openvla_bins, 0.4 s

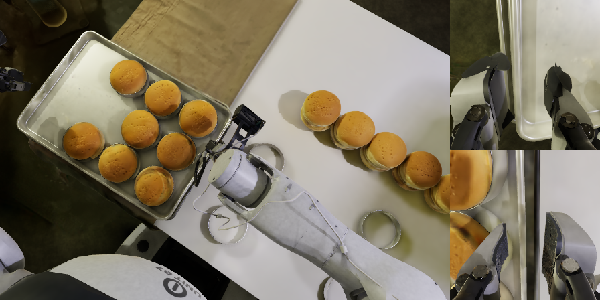R -12 -4 825, -16 -26 95, 78 55 28, 26. L -541 -176 852, 44 0 90, 81 43 -40, 25. Camera 904, 0 -21 -98

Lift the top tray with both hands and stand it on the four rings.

123 127 127 128 128 128 56 121 126 128 128 128 128 55
